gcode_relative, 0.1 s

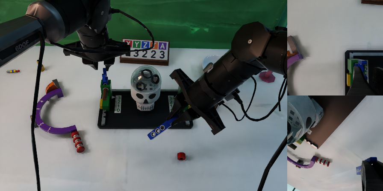R 326 -47 122, 3 46 -89, -77 -56 -31, 7. L 473 127 142, 40 2 -92, 3 -100 0, 18. Camera 17 30 537, 67 -1 -75, 1 -100 3

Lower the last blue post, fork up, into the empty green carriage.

T1 G91 G1 X2.3 Y-5.9 Z5.9 A-1.6 B-2.9 C1.9 S0.0
T2 G91 G1 X0.0 Y0.0 Z0.0 A0.0 B0.0 C0.0 S18.1
